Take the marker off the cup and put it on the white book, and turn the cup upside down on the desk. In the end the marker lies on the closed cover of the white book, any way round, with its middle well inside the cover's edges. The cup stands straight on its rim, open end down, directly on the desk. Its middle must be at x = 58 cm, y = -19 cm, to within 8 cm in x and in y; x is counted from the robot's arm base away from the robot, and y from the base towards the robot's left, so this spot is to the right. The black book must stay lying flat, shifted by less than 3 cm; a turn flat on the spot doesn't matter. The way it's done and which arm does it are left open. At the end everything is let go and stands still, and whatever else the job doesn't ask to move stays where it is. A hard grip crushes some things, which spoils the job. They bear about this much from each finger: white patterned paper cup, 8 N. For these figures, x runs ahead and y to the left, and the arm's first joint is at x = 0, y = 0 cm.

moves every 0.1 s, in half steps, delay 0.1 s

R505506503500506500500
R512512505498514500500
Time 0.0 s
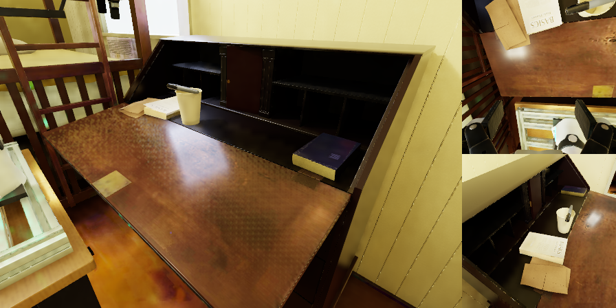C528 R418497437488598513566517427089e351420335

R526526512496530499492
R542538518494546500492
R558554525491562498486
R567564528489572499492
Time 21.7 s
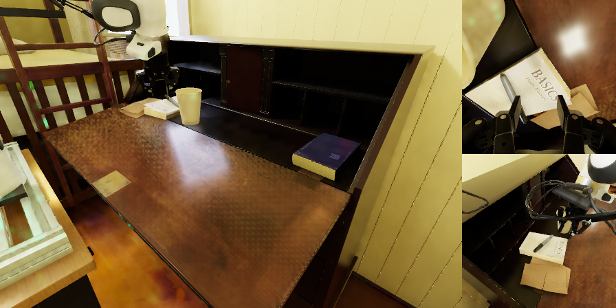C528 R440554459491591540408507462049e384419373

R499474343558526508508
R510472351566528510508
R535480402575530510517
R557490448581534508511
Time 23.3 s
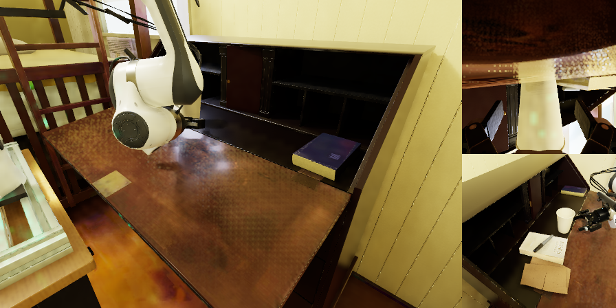C528 R467567435512528595401498513089e420435368

R525480508509504494500
R525482508509504494500
R520486507507504494500
R514492505505502497500
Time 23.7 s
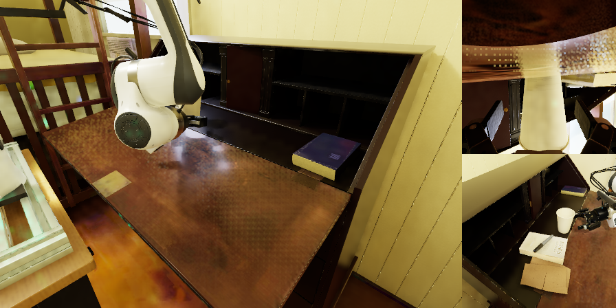C528 R469566435513526596401499514089e421435368

R505498503
hold
hold
hold
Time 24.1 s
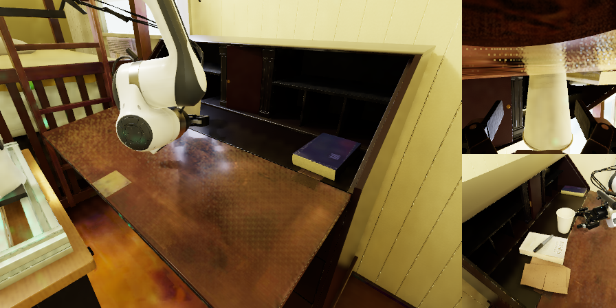C528 R470565436514524596401500514089e421436368

hold
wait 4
R500498508498498500500
R498498517498494500500
R497498536498486500500
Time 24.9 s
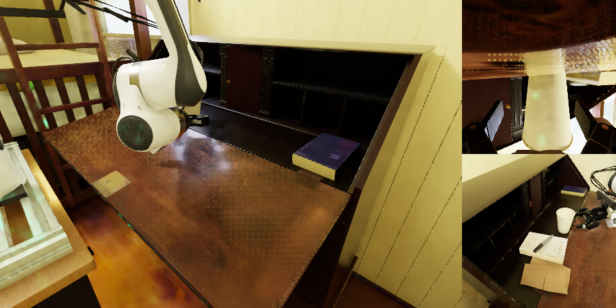C528 R470565436514523596401500514089e422436368

R494500551498480500500
R490506558496476501500
R489512561495474503500
R489516554495476503500
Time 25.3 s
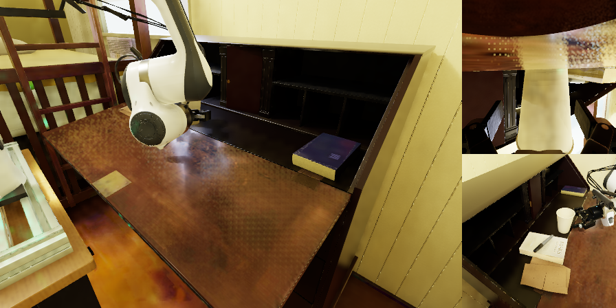C528 R470563443507521597400502507089e422437369

R491518546493480504500
R492520533493484504500
R493518522491486504500
R495518512491490506500
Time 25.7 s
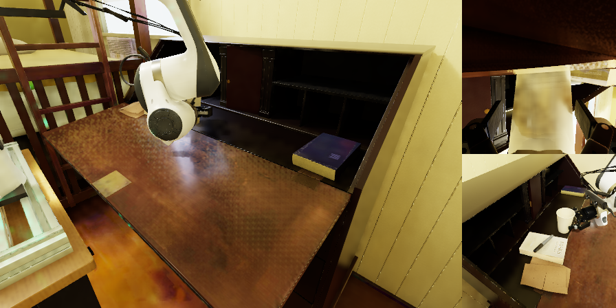C528 R469563450500521598400502499089e423439372

R495516505491492506500
R494514501493494504500
R494514500493494504500
R492514500493496504500
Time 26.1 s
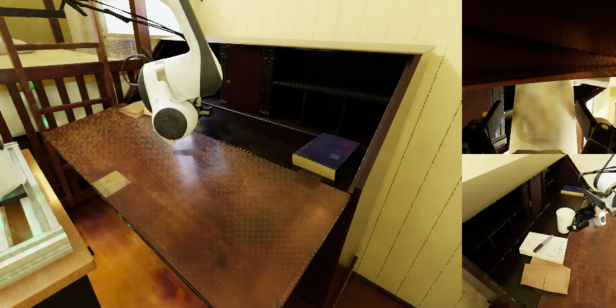C528 R469563451498521598400502498089e424440373

R492514500493496504500
R494510501493496504500
R496506501494496501500
hold
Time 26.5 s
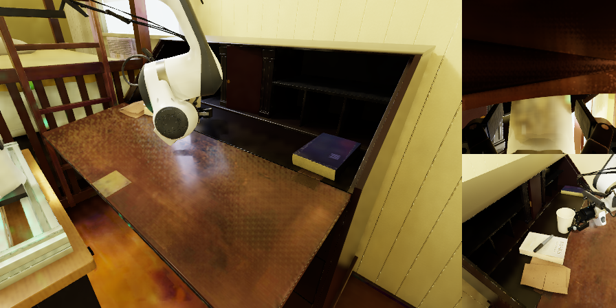C528 R468565451496523597400500496089e424440373

hold
hold
R501500496
hold
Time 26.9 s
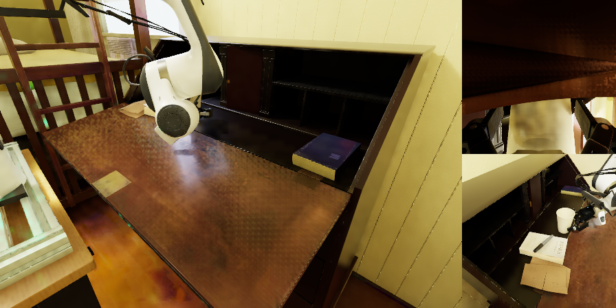C528 R468565451495525597400500495089e424440373

hold
hold
hold
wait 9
R498498500502500500484
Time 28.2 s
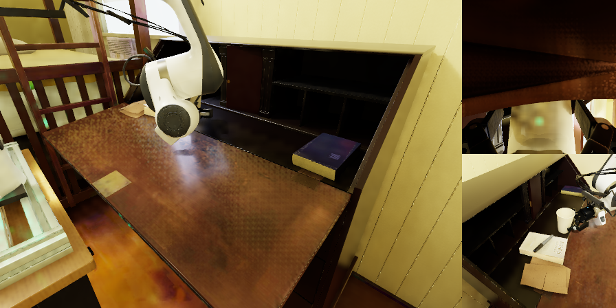C528 R469565451495525597400500495089e424440374

R498498500502500500484
R498498500502500500488
R498498500
R498498500
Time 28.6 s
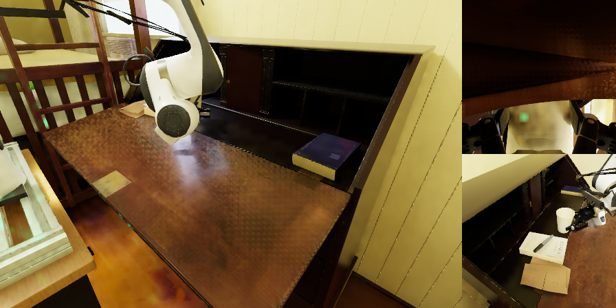C528 R469565451495525597400500495073e424440374

R500498500
R500498498
hold
hold
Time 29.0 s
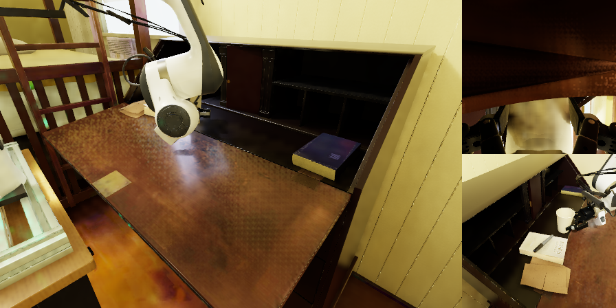C528 R468565451495524597400500495073e424440373

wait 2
R502452500
R502404500
R510392498501496479500
R515394494500490459500
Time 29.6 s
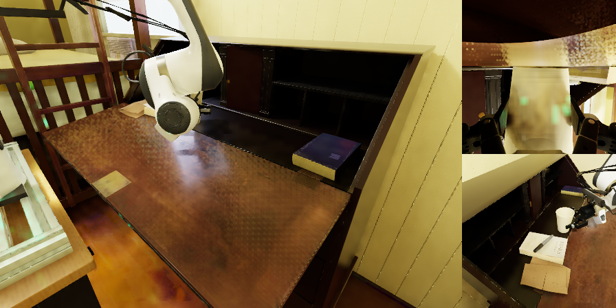C528 R469560452495523597400502495073e422437373

R526422489501482421500
R536450487501474390500
R544480487502470370500
R553496491504468361500
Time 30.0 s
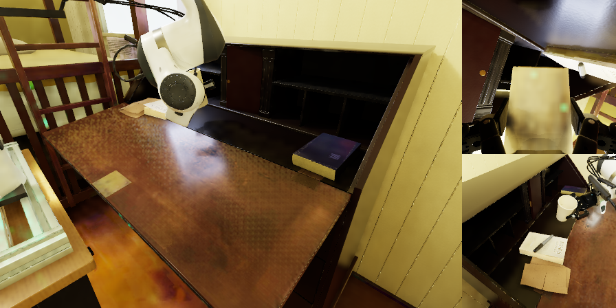C528 R474547450496522597410542486073e414431370

R560504493505466356500
R563508496505464356500
R566512500505462356500
R568514499505462356500
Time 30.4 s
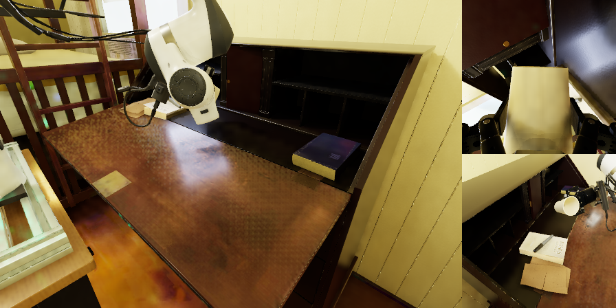C528 R481546448497523597466591477073e416432370

R570514501506462354500
R570514499506462354500
R572518498506462354500
R572520498506462354500
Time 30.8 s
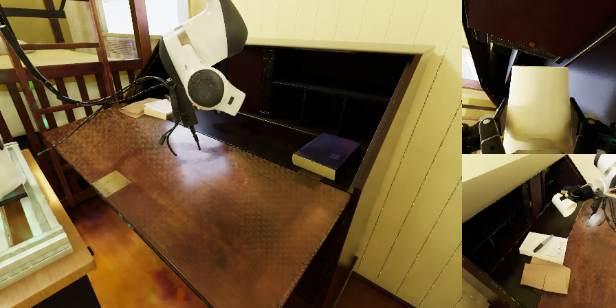C528 R489546447496523597542589480073e420435370

R572524498506462354500
R572528498508464353500
R562528501507468374500
R554528501504472396500
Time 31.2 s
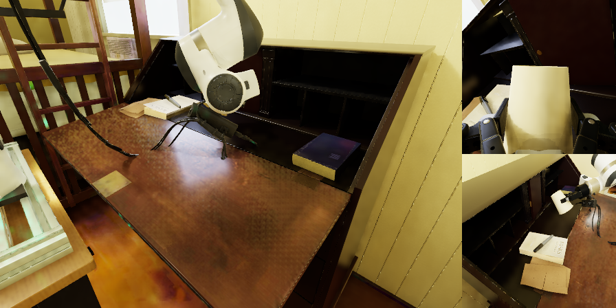C528 R498547446497523597593536495073e424439371

R538524503504482433500
R526516506501488463500
R516512506502494483500
R512508505500496492500
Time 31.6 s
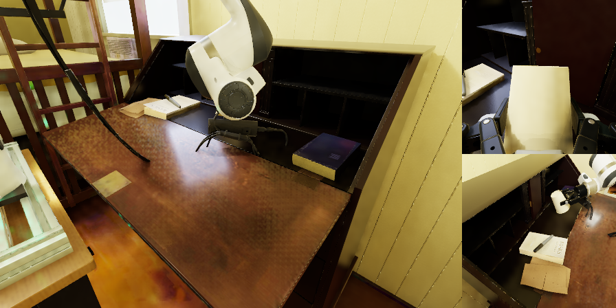C528 R502550445496523597600503503073e428443371

R510506506500496494500
R510506506
R509506504
R505506503
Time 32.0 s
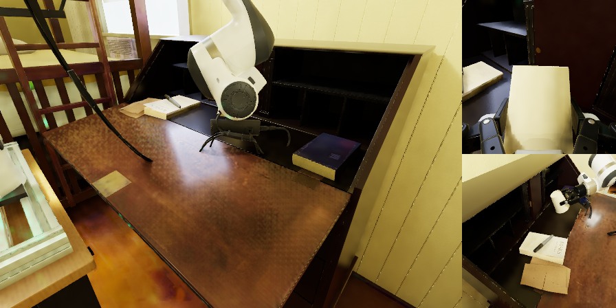C528 R503550446496523597600500504073e428444371

R502506501
hold
hold
hold
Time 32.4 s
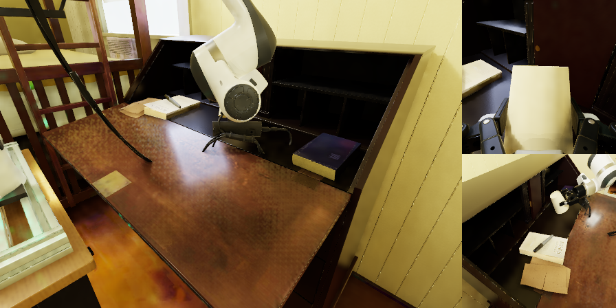C528 R504551446495523597600500505073e429445371

R498496500
R498496500
R499496502
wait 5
R499504496
R499512496
R500524492496500501500
R499538488
R501542479494500500500
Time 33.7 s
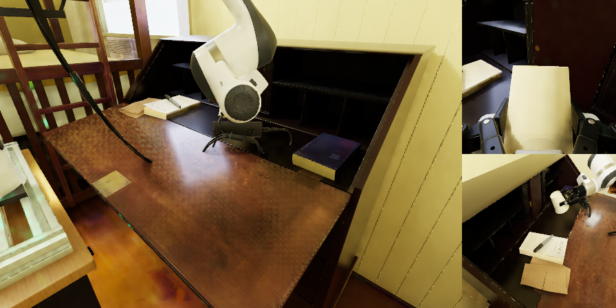C528 R504551446495523597600500505073e430445371

R503544470492502500500
R505538462491502498500
R505532455489502499500
R506528451489500499500
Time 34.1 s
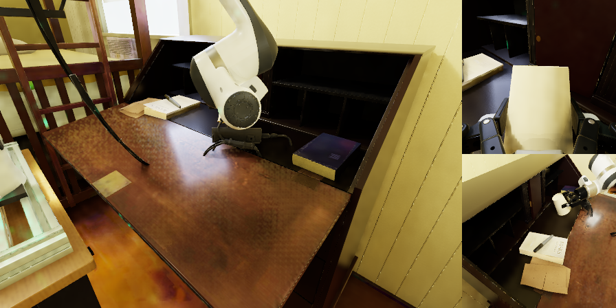C528 R503555442495524597600500505073e431446370

R504526451489500499500
R502522458492502500500
R502518467494502500500
R499516480
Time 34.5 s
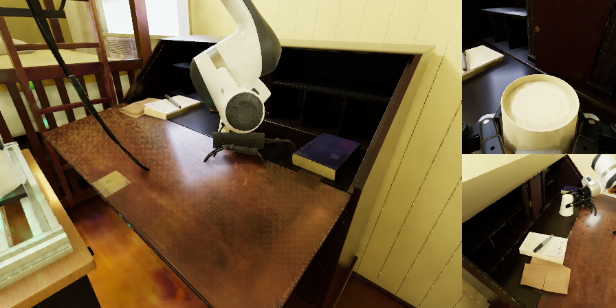C528 R504557435495528596600500505074e431446368

R497514488
R494512493
R495512495
R495512495
R495512495
R495512495
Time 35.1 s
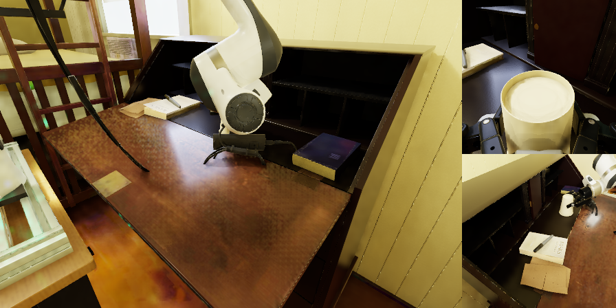C528 R505558434496529596600500505074e431446368

R497510497
R498506500
R500504502
R501502504
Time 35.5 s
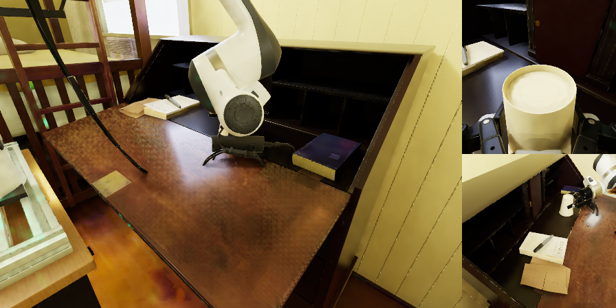C528 R504559433495529595600500505074e431446368

hold
hold
hold
R504500499
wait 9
R502498501500500500516
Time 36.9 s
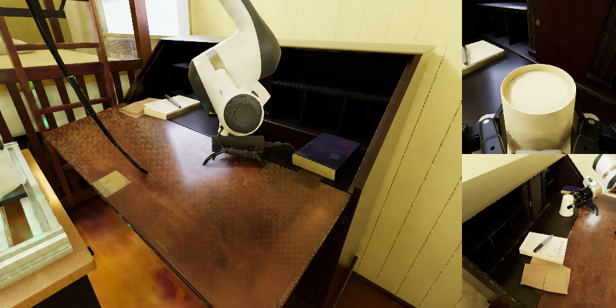C528 R504559433495530595600500505074e431446369

R502500501500500500516
R500500502500500500512
R500500502
hold
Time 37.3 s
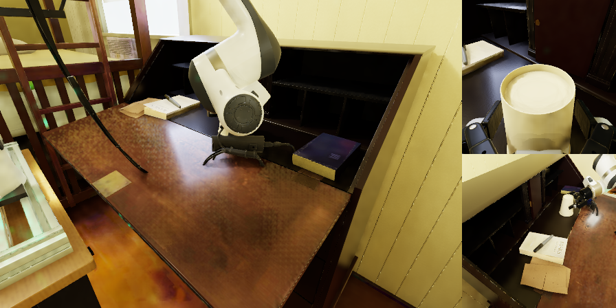C528 R504559433496530595600500505089e431446369

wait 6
R501494487
R502490475
R503476446
R504462417
R498442395
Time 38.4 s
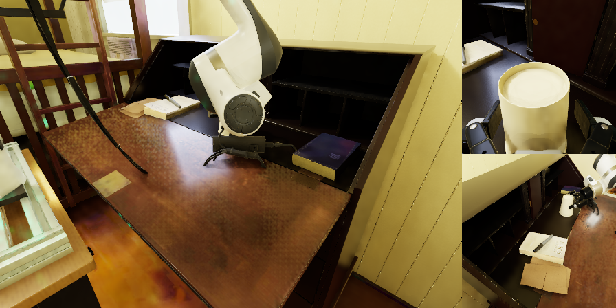C528 R505559430497530595600500503089e431446368

R494422386
R487420406
R482428428501496504500
R474448461501496506500
